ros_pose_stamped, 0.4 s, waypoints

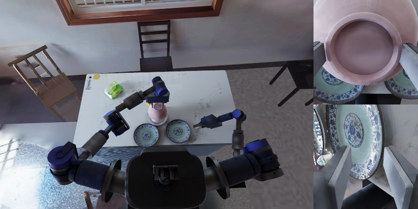R 383 -264 78, 0 76 -65, -1 -65 -76, 28. L 510 18 192, 1 0 -100, 0 -100 0, 66. Camera -159 18 1399, 49 0 -87, -3 -100 -2
right_pose: {position: {x: 0.3829, y: -0.2638, z: 0.0784}, orientation: {x: -0.908, y: 0.002, z: 0.003, w: 0.420}}
right_gripper: {position: 0.0276}
left_pose: {position: {x: 0.5101, y: 0.0180, z: 0.1917}, orientation: {x: 1.000, y: -0.002, z: 0.004, w: 0.001}}
left_gripper: {position: 0.0663}

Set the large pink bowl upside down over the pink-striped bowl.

right_pose: {position: {x: 0.3794, y: -0.2498, z: 0.0421}, orientation: {x: -0.907, y: 0.002, z: 0.004, w: 0.421}}
right_gripper: {position: 0.0271}
left_pose: {position: {x: 0.5101, y: 0.0195, z: 0.1478}, orientation: {x: 1.000, y: -0.002, z: 0.003, w: 0.001}}
left_gripper: {position: 0.0598}
